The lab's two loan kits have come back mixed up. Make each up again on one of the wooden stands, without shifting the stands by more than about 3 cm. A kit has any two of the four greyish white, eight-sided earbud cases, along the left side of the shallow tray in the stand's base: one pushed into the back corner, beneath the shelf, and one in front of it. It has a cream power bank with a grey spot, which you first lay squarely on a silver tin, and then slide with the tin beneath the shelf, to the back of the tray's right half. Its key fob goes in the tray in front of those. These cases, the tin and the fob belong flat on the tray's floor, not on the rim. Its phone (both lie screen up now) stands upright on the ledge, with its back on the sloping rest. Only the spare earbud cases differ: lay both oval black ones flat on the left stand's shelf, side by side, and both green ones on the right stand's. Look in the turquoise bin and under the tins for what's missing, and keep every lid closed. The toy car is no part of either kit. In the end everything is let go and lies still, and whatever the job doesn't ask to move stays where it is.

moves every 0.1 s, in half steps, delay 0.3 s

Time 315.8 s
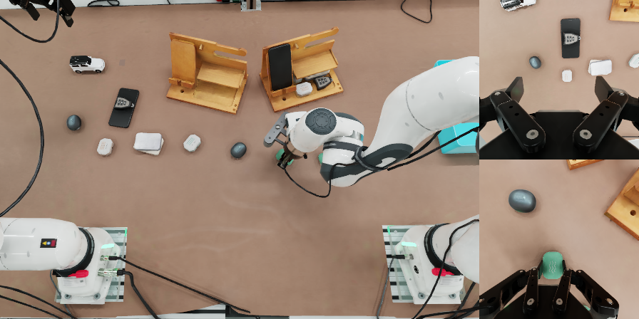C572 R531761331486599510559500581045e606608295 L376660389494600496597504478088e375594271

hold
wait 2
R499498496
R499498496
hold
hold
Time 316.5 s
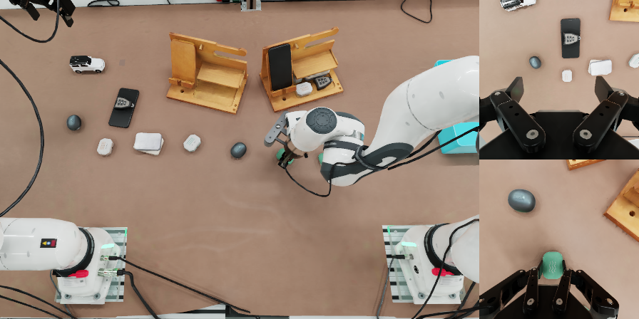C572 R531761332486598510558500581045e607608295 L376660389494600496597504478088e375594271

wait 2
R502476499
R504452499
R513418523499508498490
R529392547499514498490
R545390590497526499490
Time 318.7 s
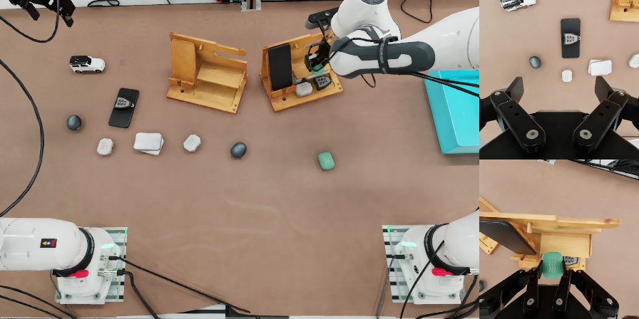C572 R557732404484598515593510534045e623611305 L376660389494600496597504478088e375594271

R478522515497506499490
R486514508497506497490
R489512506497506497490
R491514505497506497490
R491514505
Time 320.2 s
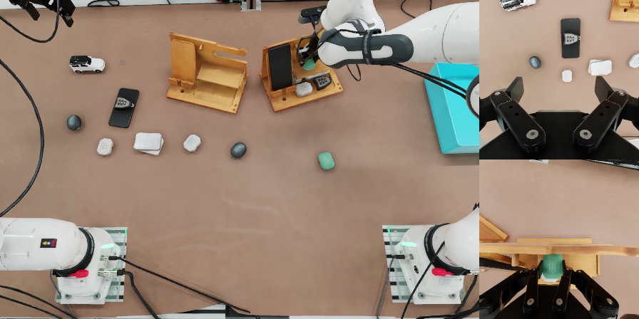C572 R553739413484598513595512529045e620620315 L376660389494600496597504478088e375594271

R502498495
R502498495
R502498495
R502498495
R502498495
R502498495
R502498495
R503496497
R504496499
R504496499
R502496499
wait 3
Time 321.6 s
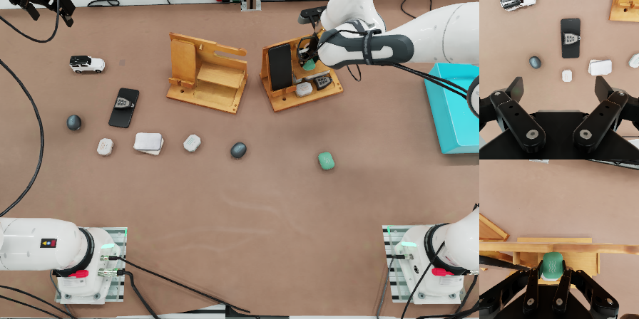C572 R553739412484598513595512529045e620620314 L376660389494600496597504478088e375594271

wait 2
R498508507
R496516512
R495522515
R493528520498502501490
R493528520
R493526520
R491520523
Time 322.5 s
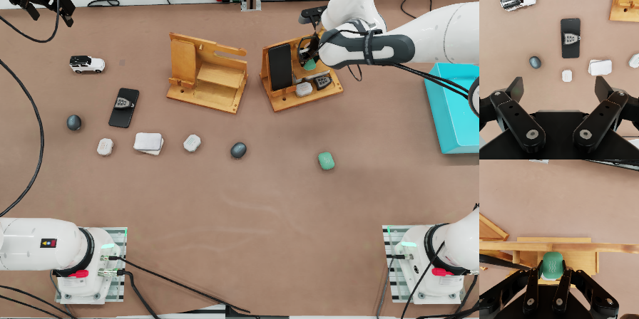C572 R553739412484598513595512529045e620620314 L376660389494600496597504478088e375594271

R491516523
R490516523
R491516521
R490516519500502500514
R492512514500500500508
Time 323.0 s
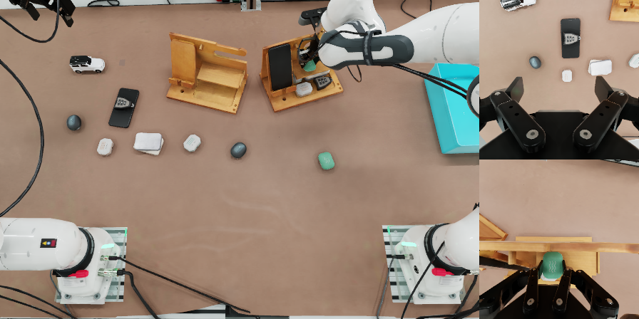C572 R553740412484598512595512529045e620621315 L376660389494600496597504478088e375594271

R495506508499500498508
R497500503
R497496499
R500496496
R502498495
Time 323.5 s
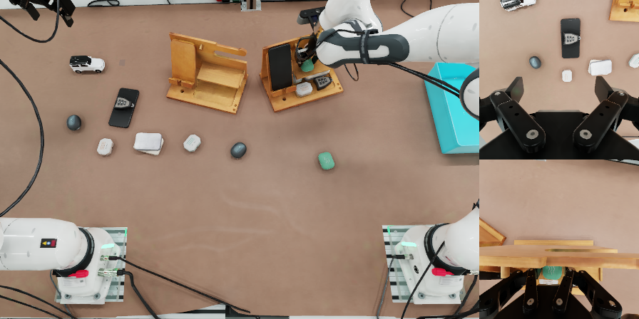C572 R552742415483598512595513528052e619624317 L376660389494600496597504478088e375594271

R504498494
R505498496
R505498496
R504498494
R507482485
R510466475
R519448443
R529434412
R537436366497502499500
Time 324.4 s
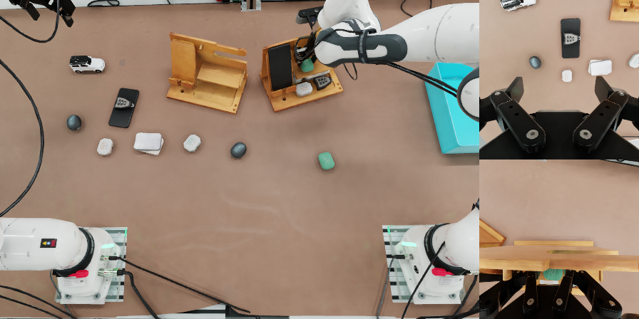C572 R552742415484598512595512528052e619623316 L376660389494600496597504478088e375594271

R542444330495502498500
R543460304492502497500
R541476292492504495500
R541492292491504493515
R538504295491504493515
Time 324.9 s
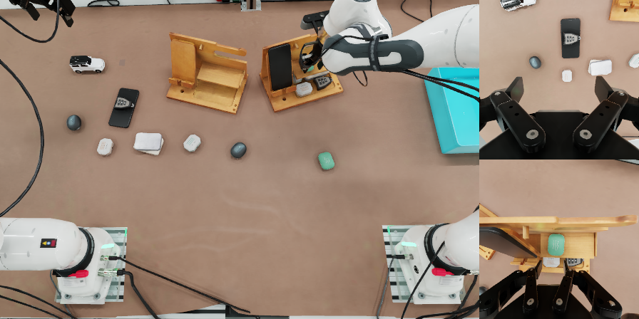C572 R555735403487599511595509529052e621613308 L376660389494600496597504478088e375594271

R536518302492504495513
R533526310493504494500
R530538315493504494500
R528544320493504494500
R525550341494504496500
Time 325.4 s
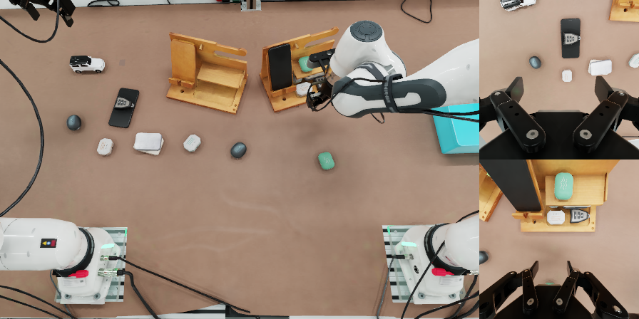C572 R561736363495600502596504528067e622599287 L376660389494600496597504478088e375594271

R522552361497504497500
R515548404
R510544441501502502500
R503526475
R498514494
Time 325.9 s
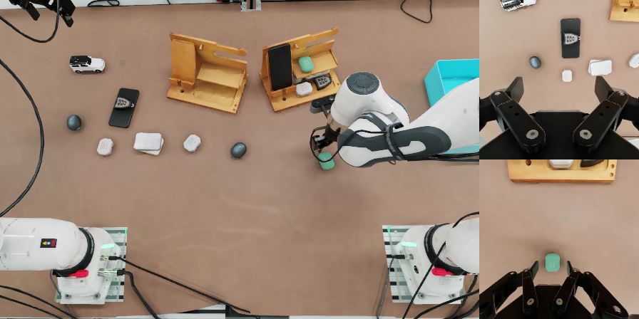C572 R566747332502600496596499527067e622596276 L376660389494600496597504478088e375594271

R492506501
R491506504
R493506503
R494506500
R497506499
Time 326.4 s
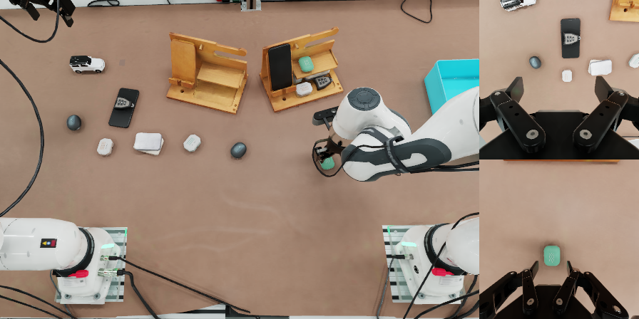C572 R568751326502600496596499526067e621596276 L376660389494600496597504478088e375594271

R497504499
hold
hold
hold
hold
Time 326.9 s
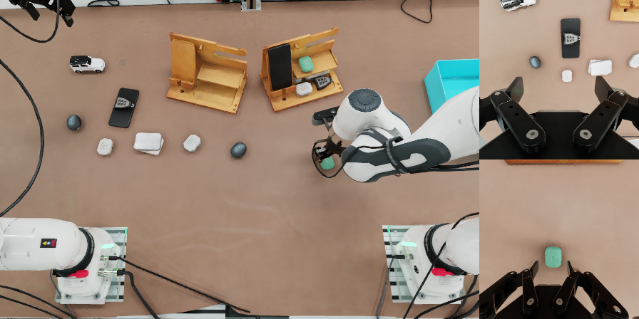C572 R567751327501600497596500526067e621596277 L376660389494600496597504478088e375594271

R499512503
R500524504
R500538504
R500548504
R500548506497500499500
R500546506
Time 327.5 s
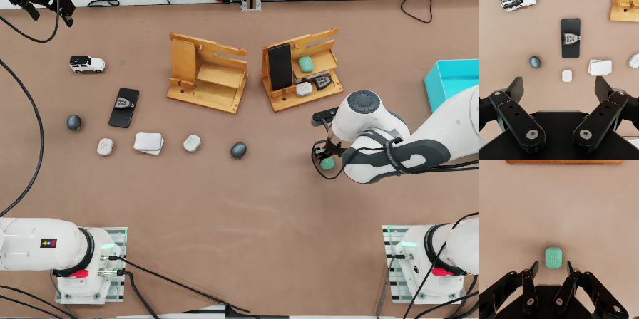C572 R567752327501600498596500527067e621596277 L376660389494600496597504478088e375594271

R497530508
R492516507
R492506507
R495500508
R497498508
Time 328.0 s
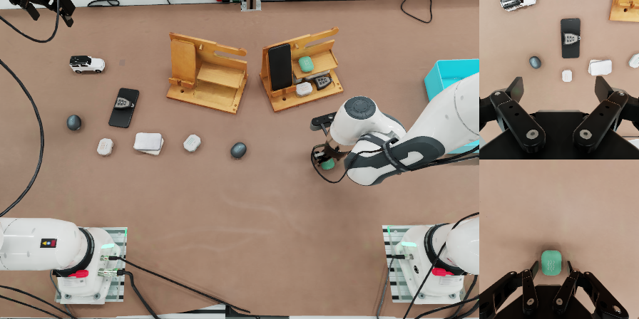C572 R568760326501600497596500527067e619600286 L376660389494600496597504478088e375594271

R498498507
R500498506
hold
R503500501500498500460
R502500499500498500460
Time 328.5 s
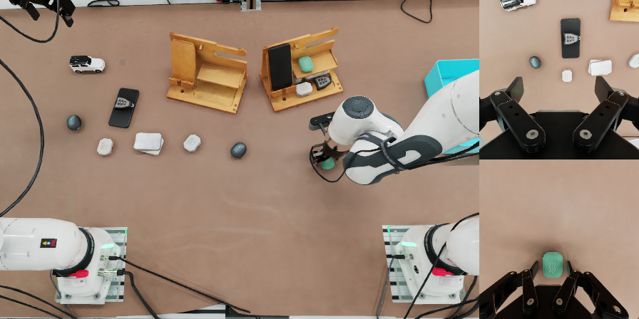C572 R566761327501600497596500527067e619600287 L376660389494600496597504478088e375594271

R502500499500498500460
R502500499500498500460
R502500499500500500460
R502500499500500500460
R502500499500500500460
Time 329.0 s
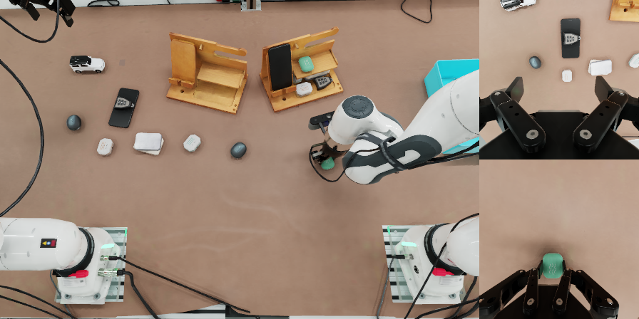C572 R566760328501600497596500527045e618601287 L376660389494600496597504478088e375594271

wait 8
R502478499
R502458499
R503424518
R505392541
R508380589506498500490
R510384622511498500490
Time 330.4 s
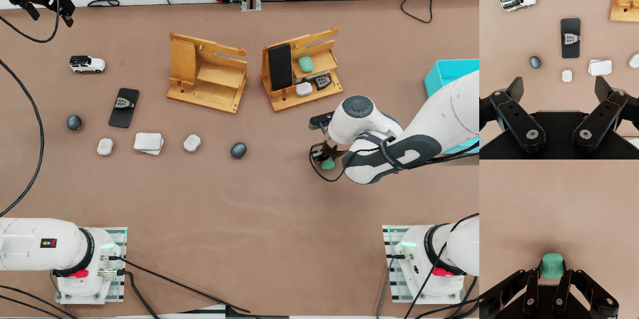C572 R566760327501600496596500527045e619600286 L376660389494600496597504478088e375594271

R510400644511498500490
R508418651509498501490
R507434658507496502490
R504446663507496502490
R499464667507496502490
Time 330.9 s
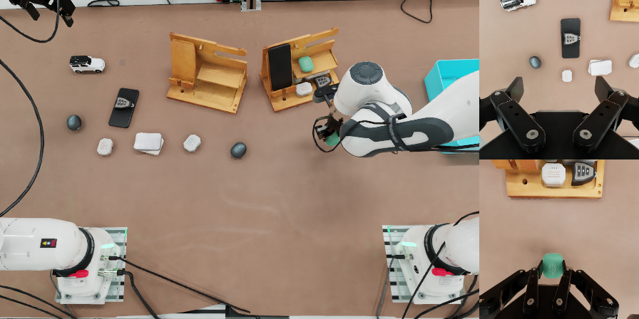C572 R568744343502600500596498527045e622596278 L376660389494600496597504478088e375594271

R494478671504496500490
R492494676504496500490
R491502679504496500490
R490510677505496502490
R489514673505496502490
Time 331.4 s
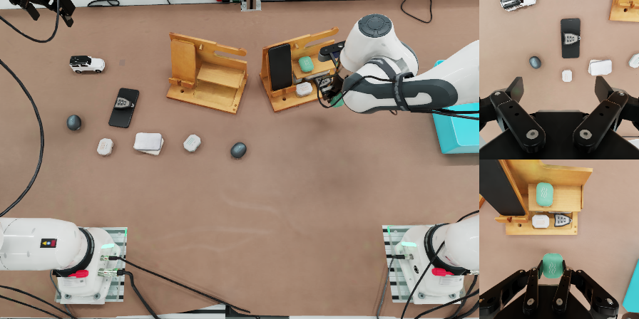C572 R572731375502600509596495528045e624599287 L376660389494600496597504478088e375594271

R483524652
R476534633
R471536603
R468536579
R472522551
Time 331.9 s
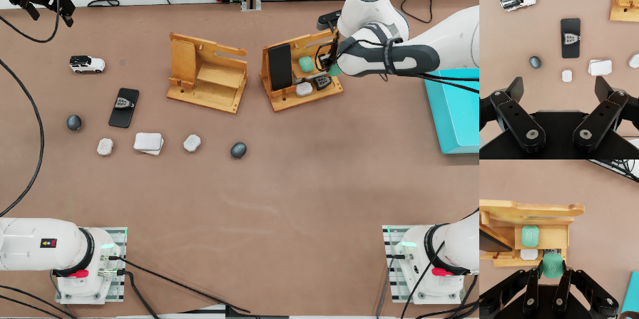C572 R573733405502599513596494528045e623610304 L376660389494600496597504478088e375594271

R477508530
R483496517
R486490509
R490488508
R491492505
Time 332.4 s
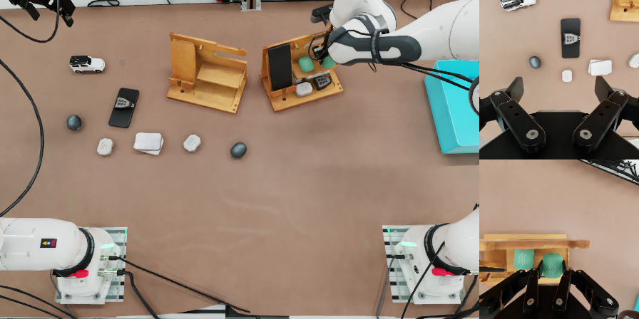C572 R570739416502599513596495528045e621619314 L376660389494600496597504478088e375594271

R494496502
hold
R497504499
R498504501
R498504501
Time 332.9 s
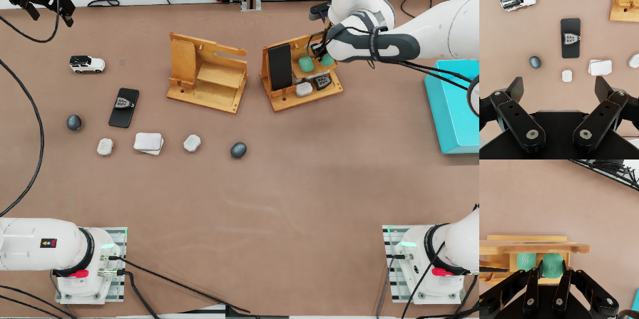C572 R569737417502599513595494529045e620620314 L376660389494600496597504478088e375594271

hold
hold
hold
hold
hold
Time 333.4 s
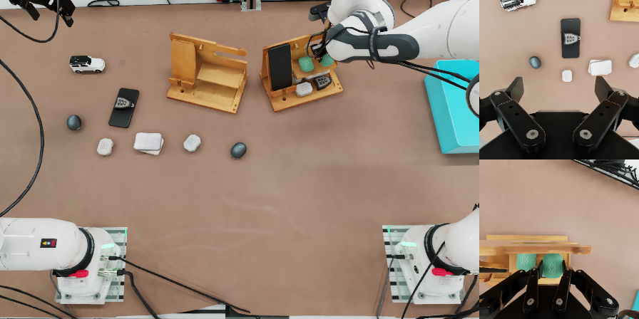C572 R569738417502599513595494529045e620620315 L376660389494600496597504478088e375593271

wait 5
R497508503 L514514491500502500500
R497516508 L527530481502504499500
R494522513 L554556462504510499500
R494524517 L579578444504512499500
R493520515 L599596424505514496480
R494512513 L609604409507514495480
R497506508 L613610403506514493480
R496500506 L610614402506514493494
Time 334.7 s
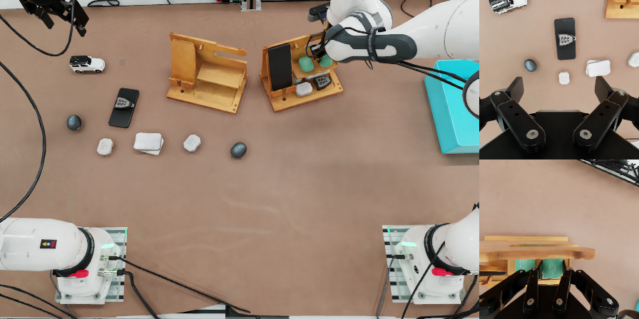C572 R569741418502599512596495529045e620622316 L384669386494600497596505472088e376593269

R498498505 L607616404508514493500
R498500505 L604616409508512493500
R501500502502500499514 L601618412505512492500
R503502501501500497508 L600618413505512492500
R506486493501502497508 L597620418505512492500
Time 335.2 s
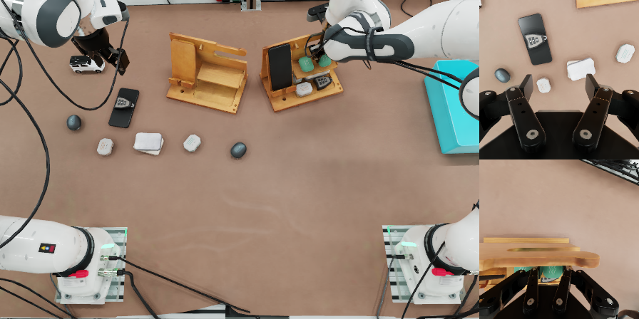C572 R568742419501599512596495529045e620623317 L403688374495600499592504462068e378592260

R509470484 L596624421506510493500
R520452452 L596630425504510494500
R530436420 L598636431502510493500
R533416374500500504500 L597640435500510494500
R532402338498498511500 L596642438500510494500
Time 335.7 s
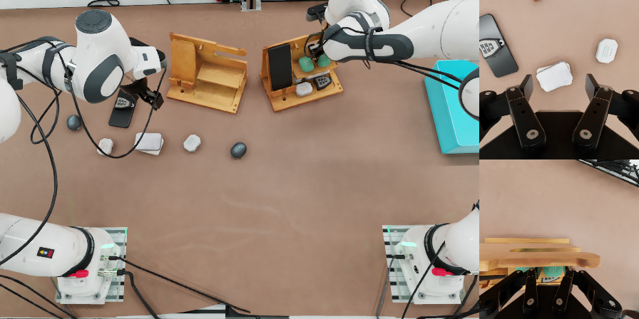C572 R567741419501599512595495529052e619623317 L422712359499600504588503452068e380592258

R526394310497494520500 L583634449500510496500
R526392298497490527500 L571628456501510497500
R524402292498488529536 L548604473501506497500
R525416291500488528536 L530582484
R529436305500490523534 L514548497
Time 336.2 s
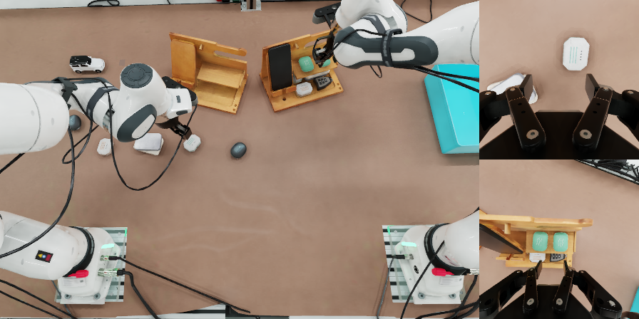C572 R567729405496599512595500531052e623610305 L440737346503600505584501445068e386594270

R529450322503492520521 L506522504
R530466360504496516509 L504504509
R526476389504498511500 L504496509
R524488427502500506500 L503496507
R519494454 L502498506
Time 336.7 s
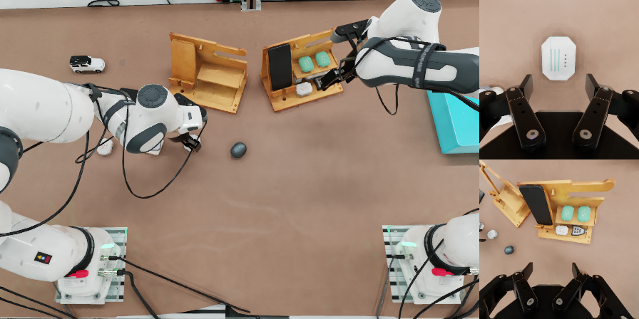C572 R565713370472596507588523541088e627594271 L446752341504600504582499442068e391599283

R517498472 L501498504
R516500481
R514500482
R513500482
R513498482
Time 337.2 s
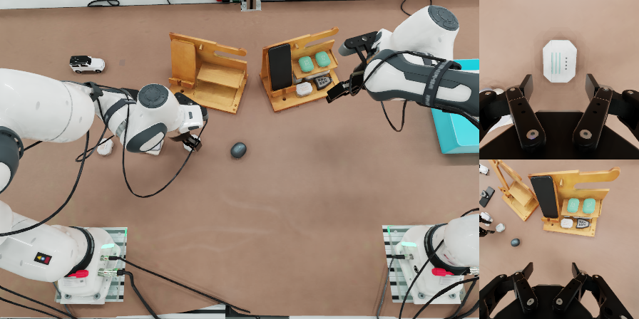C572 R566710361469595508587524543088e627592259 L447752342504600505582500443068e391599283

R510494486
R507492491
R502494495
R499498498
R497500499
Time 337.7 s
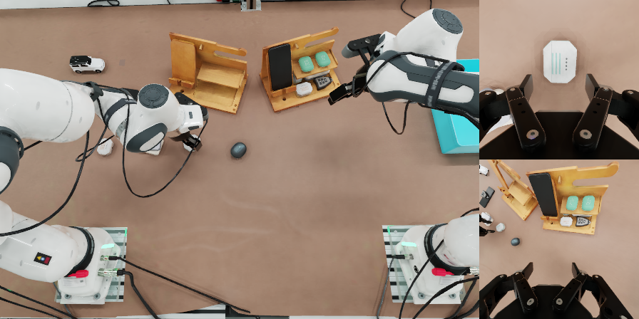C572 R568711359469595508587525542088e627592257 L447752342504600506582500443068e391599283

hold
R499504503
R499502503
R497502503
R497502503
R497502503
R497502503
R497502503
R497502503
R497502503
R497502503
R497502503
R497502503
R497502503 L501512502
R497502503 L501524502500502500500
R497502503 L501538502
L501552502
